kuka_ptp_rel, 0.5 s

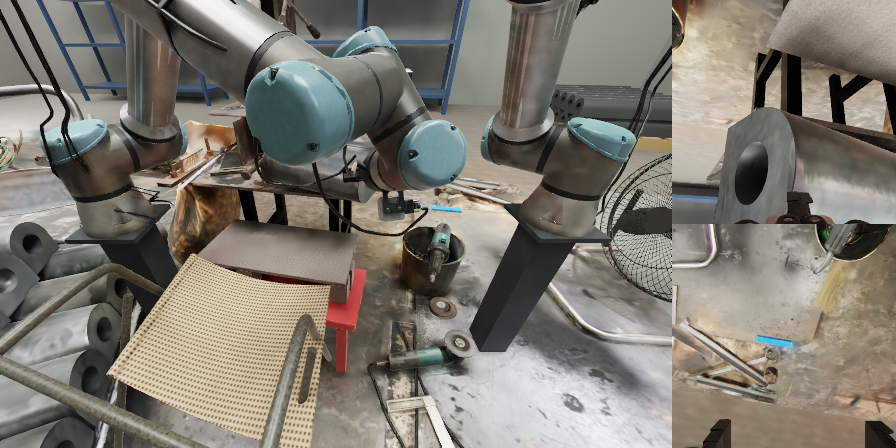R joints 46 -126 110 -96 -71 -41, 379 -607 416, 48 0 -88, 0 100 0, 88. L joints -31 -52 78 -65 -49 -152, -1 -62 125, 87 16 -47, -19 98 -1, 1. Camera -560 -1 379, 82 0 -57, 0 -100 0

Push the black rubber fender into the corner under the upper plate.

L: PTP_REL {A1 -0.95, A2 -9.67, A3 26.18, A4 -14.68, A5 -2.61, A6 -2.55}
L: GRIP(0.2)
